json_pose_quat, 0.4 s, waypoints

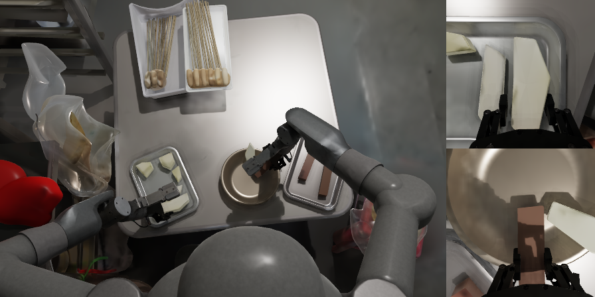R 436 -104 53, -11 19 -97, 81 59 3, 26. L 294 234 36, 21 -42 -88, -90 -43 -1, 43. Camera 78 29 1347, 30 1 -95, 0 -100 -1
{"right": {"position": [0.436, -0.104, 0.053], "rotation": [0.093, -0.450, -0.886, -0.063], "gripper": 0.026}, "left": {"position": [0.294, 0.234, 0.036], "rotation": [0.126, 0.819, -0.520, 0.208], "gripper": 0.043}}

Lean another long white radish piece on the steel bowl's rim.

{"right": {"position": [0.434, -0.103, 0.056], "rotation": [0.092, -0.450, -0.886, -0.062], "gripper": 0.043}, "left": {"position": [0.291, 0.232, 0.032], "rotation": [0.129, 0.820, -0.520, 0.204], "gripper": 0.024}}
